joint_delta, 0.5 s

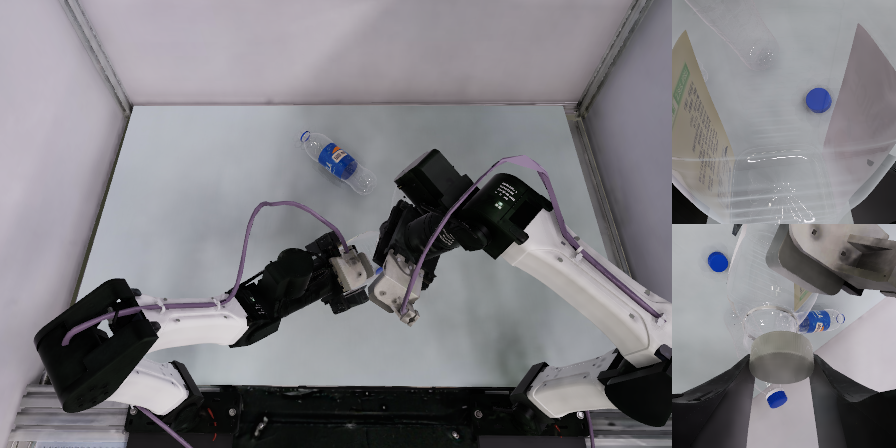R joints 48 79 87 -70 -11 -106, 221 -62 265, 18 46 -87, 34 80 50, 41. L joints -52 81 27 35 0 25, 248 3 116, 57 -76 -32, -81 -44 -40, 80. Camera -175 16 959, 52 2 -86, 1 -100 -2

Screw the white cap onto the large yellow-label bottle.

R512513470531511566459 L500501501500496498460
